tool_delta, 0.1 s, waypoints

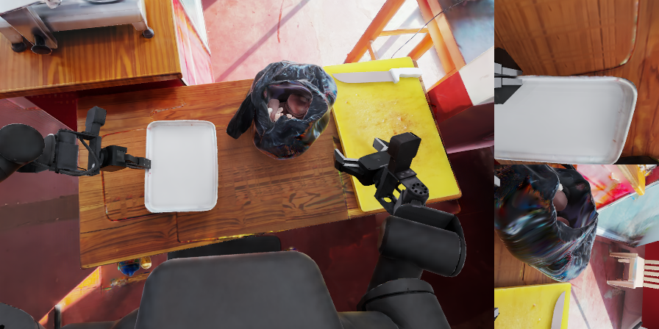R 327 633 220, -24 56 79, 96 0 29, 107. L -235 784 191, 65 76 5, 76 -65 4, 3. Camera 859, 8 97 24, 100 -9 0

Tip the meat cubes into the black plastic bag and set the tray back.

L481476512500500498497
